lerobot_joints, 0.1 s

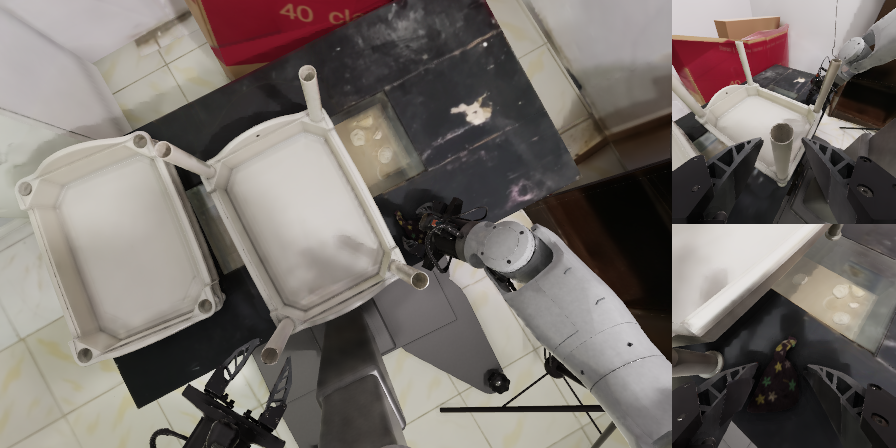R joints -112 -71 87 -66 -15 2 29, 204 -249 25, 38 32 -87, 64 -77 0, 61. L joints 148 -55 -80 -116 5 -6 -21, 134 80 252, 47 -67 -57, -82 -57 0, 47. Camera 251 -82 767, 4 -2 -100, -42 -91 0
{"right_j1.pos": -112.3, "right_j2.pos": -71.4, "right_j3.pos": 87.4, "right_j4.pos": -66.3, "right_j5.pos": -14.8, "right_j6.pos": 2.2, "right_j7.pos": 29.1, "right_grip.pos": 78, "left_j1.pos": 147.9, "left_j2.pos": -55.3, "left_j3.pos": -80.3, "left_j4.pos": -116.2, "left_j5.pos": 5.2, "left_j6.pos": -5.8, "left_j7.pos": -21.0, "left_grip.pos": 60}

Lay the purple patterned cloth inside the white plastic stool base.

{"right_j1.pos": -109.2, "right_j2.pos": -72.3, "right_j3.pos": 86.4, "right_j4.pos": -61.9, "right_j5.pos": -15.4, "right_j6.pos": 0.7, "right_j7.pos": 28.4, "right_grip.pos": 71, "left_j1.pos": 154.9, "left_j2.pos": -52.4, "left_j3.pos": -85.6, "left_j4.pos": -119.4, "left_j5.pos": 2.7, "left_j6.pos": -8.2, "left_j7.pos": -20.7, "left_grip.pos": 61}
